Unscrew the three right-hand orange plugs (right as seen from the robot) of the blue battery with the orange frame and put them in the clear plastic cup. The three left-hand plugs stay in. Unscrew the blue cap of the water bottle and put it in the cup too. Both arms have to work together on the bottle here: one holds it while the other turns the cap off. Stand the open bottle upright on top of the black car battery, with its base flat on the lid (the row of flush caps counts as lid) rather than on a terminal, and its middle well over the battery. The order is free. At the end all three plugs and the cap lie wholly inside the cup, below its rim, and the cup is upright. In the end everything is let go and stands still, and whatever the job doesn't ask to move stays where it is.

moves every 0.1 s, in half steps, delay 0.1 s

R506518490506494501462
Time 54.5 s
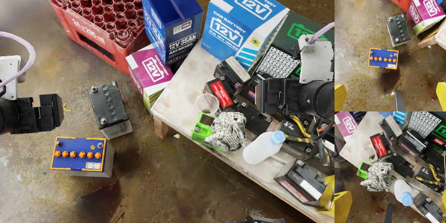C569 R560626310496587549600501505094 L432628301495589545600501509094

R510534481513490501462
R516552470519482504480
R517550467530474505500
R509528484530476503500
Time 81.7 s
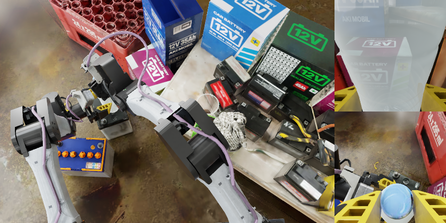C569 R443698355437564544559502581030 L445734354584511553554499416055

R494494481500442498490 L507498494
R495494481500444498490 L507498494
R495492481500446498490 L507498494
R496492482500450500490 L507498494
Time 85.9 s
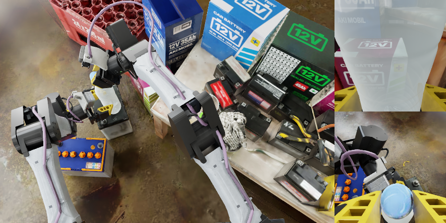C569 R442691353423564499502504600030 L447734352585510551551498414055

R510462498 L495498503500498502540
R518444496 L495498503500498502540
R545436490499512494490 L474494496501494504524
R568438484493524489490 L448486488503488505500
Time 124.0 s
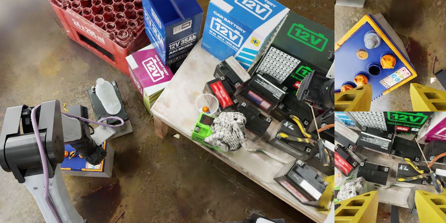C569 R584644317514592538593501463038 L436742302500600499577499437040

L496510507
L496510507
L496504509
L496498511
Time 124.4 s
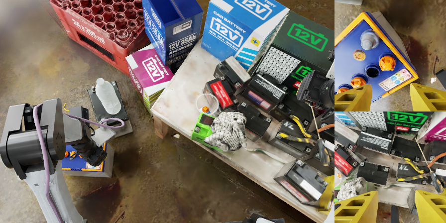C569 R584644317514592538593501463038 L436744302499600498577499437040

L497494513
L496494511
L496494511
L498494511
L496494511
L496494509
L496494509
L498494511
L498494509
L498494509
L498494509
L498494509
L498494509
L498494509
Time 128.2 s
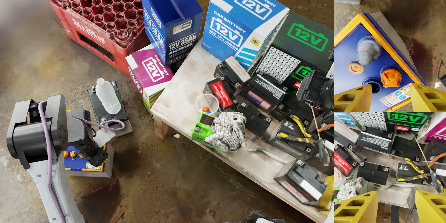C569 R584644317514592538593501463038 L435752303499600498577499437040

L505512505
L505508505
L505508505
L505508503
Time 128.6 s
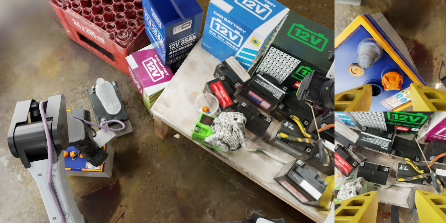C569 R584644317514592538593501463038 L435752303499600498577499437040

L506508501
L506508501
L506508501
L506508501
L506508501
L506508501
L506508501
L504506499
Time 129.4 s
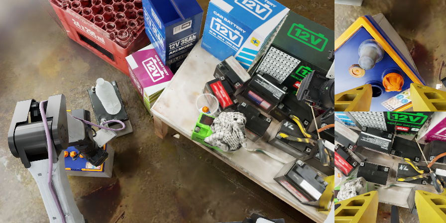C569 R584644317514592538593501463038 L435753303499600498577499437040

hold
hold
hold
hold
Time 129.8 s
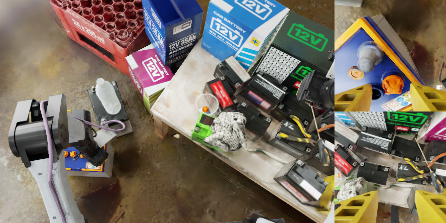C569 R584644317514592538593501463038 L435753304500600499577500437040

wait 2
L501500498500500500494
L501500498500500500494
L501500498500500500488
L501500496500500500488
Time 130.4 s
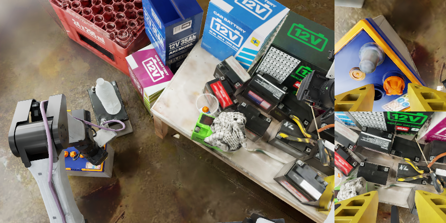C569 R584644317514592538593501463038 L435753304500600500577500437031

L501500496498500500488
L501500496498500500488
L500500498498500500488
L496500501500500502491
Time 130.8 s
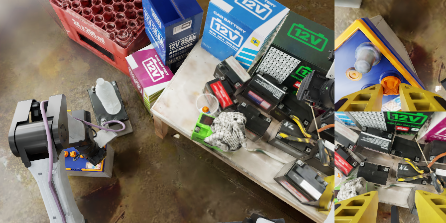C569 R584644317514592538593501463038 L435753303501600499577499437017

L496500501500500502491
L496500501500500502494
L498500500500500502504
L498500500500492502500
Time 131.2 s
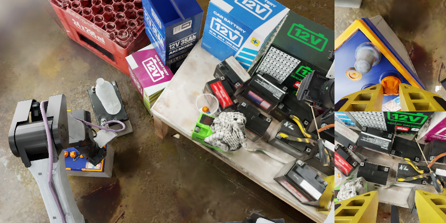C569 R584644317514592538593501463038 L435753303501600499577499437017

L498500500500484502500
L496500501500468502500
L496498501500452502500
L496498501500442502500
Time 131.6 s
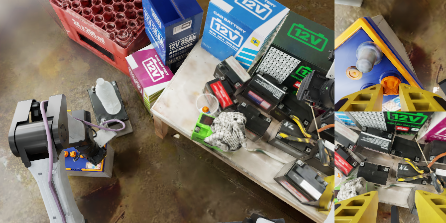C569 R584644317514592538593501463038 L435753303501600499583499444017

L498498500500438502500
L498498500500436502500
L498496500499436502500
L496496501499436502500
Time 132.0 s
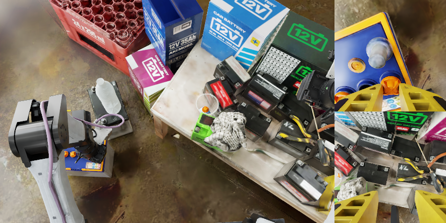C569 R584644317514592538593501463038 L436753303501600499595499470017

L496496501499436502500
L496496501499436502500
L496494501499438502500
L496494501499438502500
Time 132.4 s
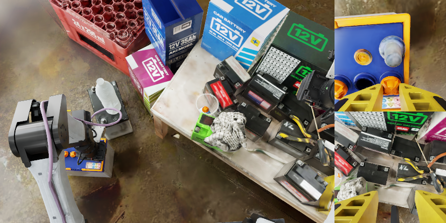C569 R584644317514592538593501463038 L436753303500600499600500499017

L496494501499438502500
L496494501499436502500
L496492501499436502500
L496492501499436502500
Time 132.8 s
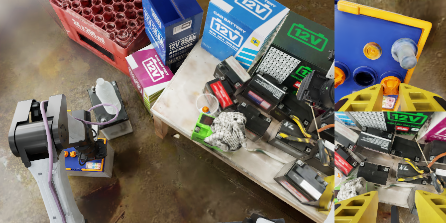C569 R584644317514592538593501463038 L436753304500600499596500528017

L496492501499438502500
L496492499499438502500
L496492501499438502500
L496492501499436502500
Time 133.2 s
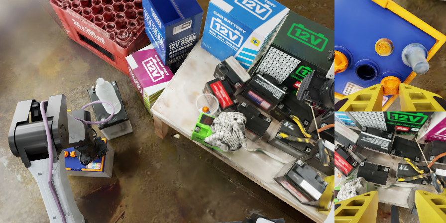C569 R584644317514592538593501463038 L436753304501600499584500554017

L496492501499436502500
L494492499500452502500
L494494499500468502500
L496494501500484502500
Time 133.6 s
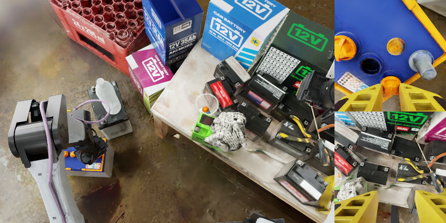C569 R584644317514592538593501463038 L436753304501600498569501572017

L498494500500490502500
L498494500500494502500
L496494501
L496494501
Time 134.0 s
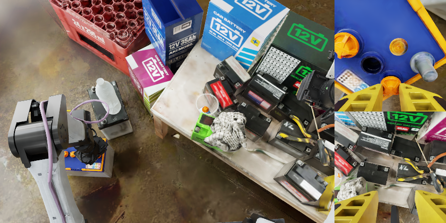C569 R584644317514592538593501463038 L436753304501600498567501574017

L496494501
L496476501
L496458501
L498428500500506502500
L498404500502514501500
L512390506503526503500
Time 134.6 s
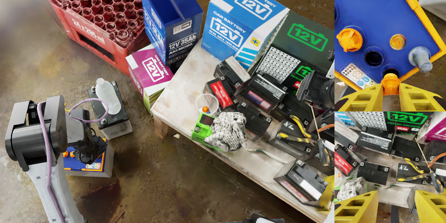C569 R584644317514592538593501463038 L436746304501600500568500573017

L525386509505534503500
L554392510503544503500
L576398509503550503500
L591404512501554504500
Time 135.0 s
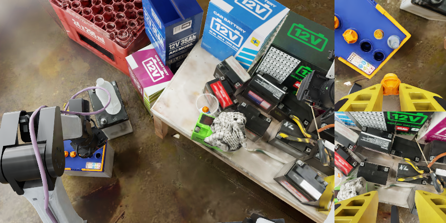C569 R584644317514592538593501463038 L443730308501600505580496559017

L594404515503552503500
L592400524505552505500
L591394530507550504500
L591392530509550504500
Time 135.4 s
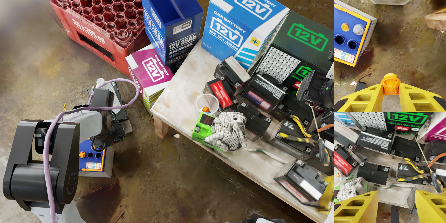C569 R584644317514592538593501463038 L460718312502600507594495534017

L589392529509550504500
L588394525507550504500
L588392525508552506500
L590394526510552506500
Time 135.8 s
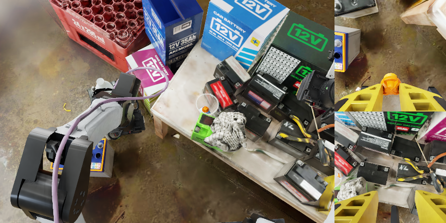C569 R584644317514592538593501463038 L476704317505599511599494508017

L590396524510552506500
L581412520510548506500
L574430518508544506500
L558456513504538507500
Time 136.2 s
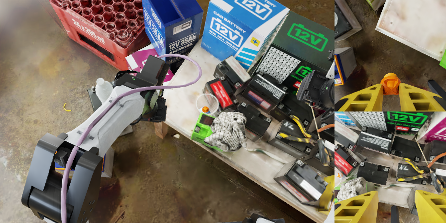C569 R584644317514592538593501463038 L493689323509598517598494483017

L560472513502534508500
L565478516502534508500
L575474522506534507500
L553476516505524505500
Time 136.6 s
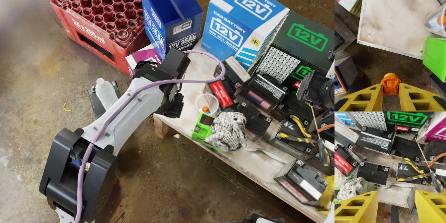C569 R584644317514592538593501463038 L504687325510598515594495466017

L551484517505524505500
L556488520506524507500
L568492525507528504500
L573494524507528504500
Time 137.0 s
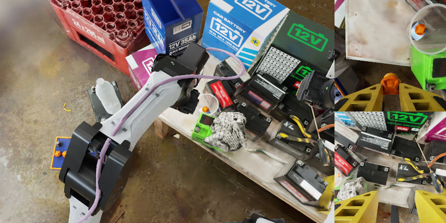C569 R584644317514592538593501463038 L514687329512598516589496455017

L564492518507526504500
L552492519507522504500
L529492512505516505500
L523490511505514505500
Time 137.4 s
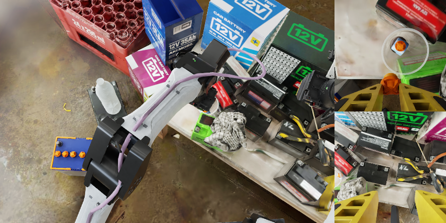C569 R584644317514592538593501463038 L524687331514598516584497445017

L521490510505512505500
L524490513505512503500
L523492509505512503500
L518492508505510503500
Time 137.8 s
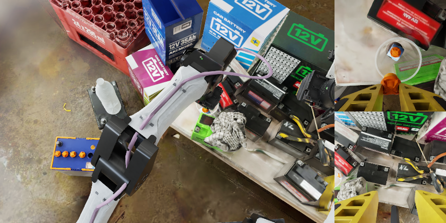C569 R584644317514592538593501463038 L528688333514598516581498442017

L518492506505510503500
L518490508505510503500
L520490508505510503500
L514490505505506503500
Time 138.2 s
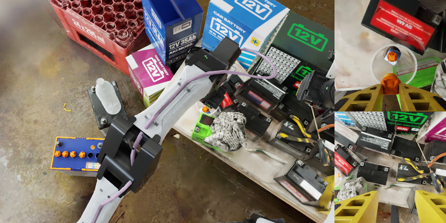C569 R584644317514592538593501463038 L530688333514598516579498439017

L507490503505504503500
L502490501505504503500
L501490504505504503500
L501490506
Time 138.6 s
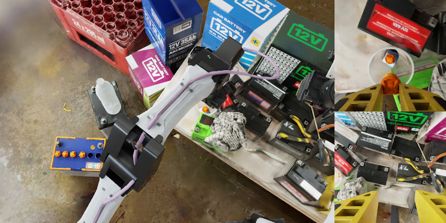C569 R584644317514592538593501463038 L531688333514598516578499438017

L501490506
L501490506
L501490506
L501490506
L501490506
L501490506
L501490506
L501490506
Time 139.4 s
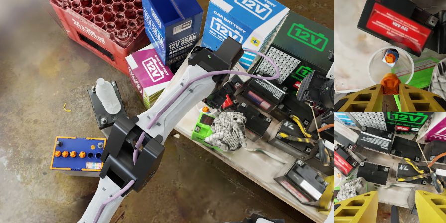C569 R584644317514592538593501463038 L531688333514598516578499437017

L503492503
L500496502
hold
hold
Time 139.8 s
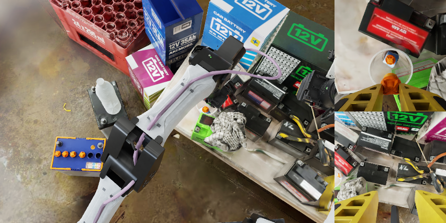C569 R584644317514592538593501463038 L532686333514598517577500436017

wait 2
L499520502
L498538500
L498554500
L498560499
L501546504
L504536507
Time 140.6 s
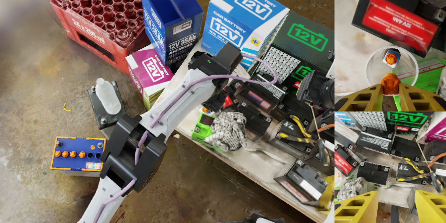C569 R584644317514592538593501463038 L531694332513598516577500436017

L504532507
L503530505
L501532504
L500530502
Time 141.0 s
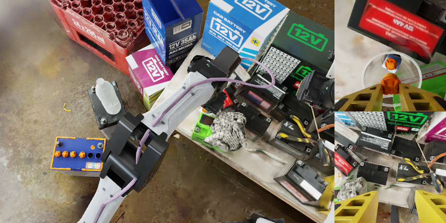C569 R584644317514592538593501463038 L531697333514598517577500436017

L498532500
L498532499
L498528499
L498524499
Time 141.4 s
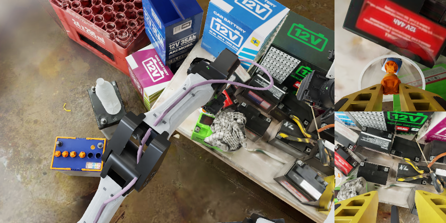C569 R584644317514592538593501463038 L531699333514598517577500436017

L498518500
L498516499
L497514497
L495516497
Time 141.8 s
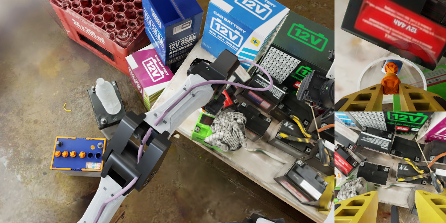C569 R584644317514592538593501463038 L532700334514597518577500436017

L495516497
L495516497
L497514497
L497514497
L495514497
L495514497
L495514497
L497514497
L495514497
L498512499
L498508499
L498508499
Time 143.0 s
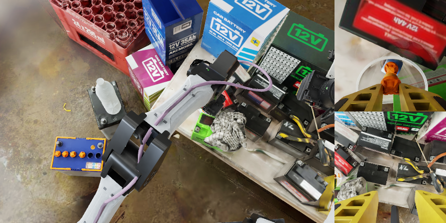C569 R584644317514592538593501463038 L531701333514597518577500436017

L498508499
L498508499
L498510499
L498508499
L498510499
L498510499
L498510499
L498508499
L498510499498498500514
L498508499498498500506
L498508499
L498506499
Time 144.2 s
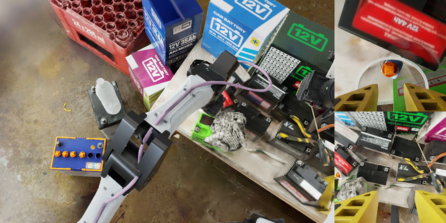C569 R584644317514592538593501463038 L531701333514598517577500436023

L498504499
L498504499
L498504499
L498480499
L498456499
L480420494498498500511
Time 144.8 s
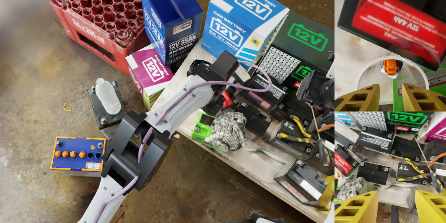C569 R584644317514592538593501463038 L531701333513598516577500436023

L463388492500498500511
L435400484498496500507
L415408481
L401426482500494498500
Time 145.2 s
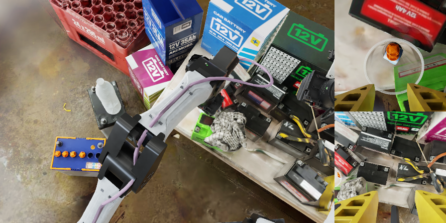C569 R584644317514592538593501463038 L525692330511598514578501437034

L425450487
L434462489501496498500
L430470481
L419466478501498496500
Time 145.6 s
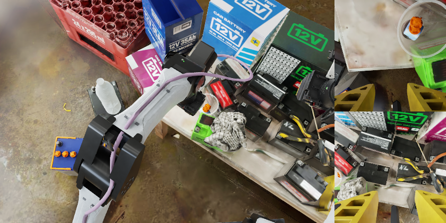C569 R584644317514592538593501463038 L512691327507599511579501439034

L439458494504498493500
L442462499506498492500
L441476493504498493500
L426486480501498494500
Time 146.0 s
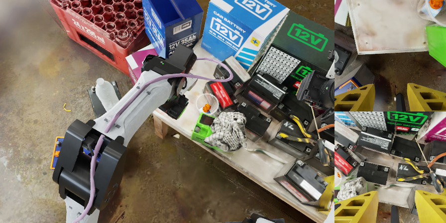C569 R584644317514592538593501463038 L500690324506599510581501441034

L442482489503498493500
L443484493506498492500
L445492492506500492500
L435502484504500493500
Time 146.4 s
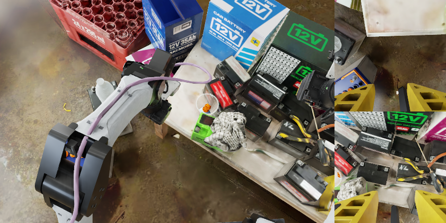C569 R584644317514592538593501463038 L489693321504600508582501443034

L449496493506500492500
L450500497506500492500
L452504499508500492500
L441514493506500492500
